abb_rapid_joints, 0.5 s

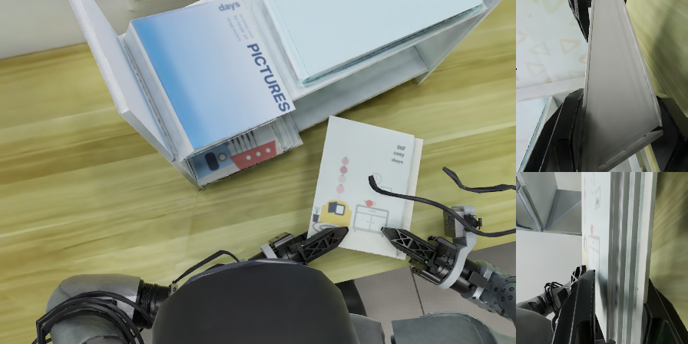R joints 24 -61 20 5 101 18 78, 114 -185 82, 65 76 4, 9 -3 -100, 20. L joints -47 36 -105 -26 70 36 3, 131 -114 86, 30 -95 -11, 15 16 -98, 39. Camera 119 0 712, 18 -4 -98, -19 -98 0
T_ROB_R: MoveAbsJ [23.7,-61.4,20.4,5.1,101.2,17.8,77.9], vmax, fine, tool0;
T_ROB_R: g_MoveTo 20.0;
T_ROB_L: MoveAbsJ [-47.2,36.1,-104.6,-26.3,69.6,36.0,3.4], vmax, fine, tool0;
T_ROB_L: g_MoveTo 39.0;

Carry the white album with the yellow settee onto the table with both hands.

T_ROB_R: MoveAbsJ [30.2,-54.5,19.6,0.1,98.4,11.2,74.3], vmax, fine, tool0;
T_ROB_R: g_MoveTo 0.0;
T_ROB_L: MoveAbsJ [-48.4,41.5,-105.6,-25.9,68.3,29.8,11.0], vmax, fine, tool0;
T_ROB_L: g_MoveTo 0.0;
